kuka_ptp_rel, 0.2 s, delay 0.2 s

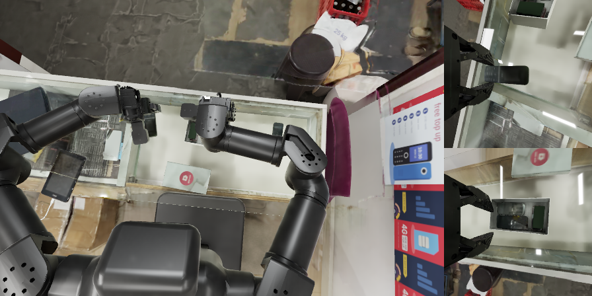R joints -76 -23 94 -101 12 80 81, 440 -105 65, -1 -13 -99, 100 -1 -1, 57. L joints -77 49 -94 -94 -33 -22 -67, 483 210 40, 19 6 -98, -26 97 1, 45. Camera 215 -100 1006, 15 0 -99, 10 -100 1

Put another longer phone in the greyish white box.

R: PTP_REL {A1 -0.32, A2 -3.82, A3 -0.10, A4 -1.74, A5 -0.06, A6 -6.67, A7 -0.72}
R: GRIP(63.5)
L: PTP_REL {A1 -1.10, A2 -0.71, A3 -0.08, A4 -0.87, A5 -0.81, A6 -3.15, A7 0.37}
L: GRIP(32.3)
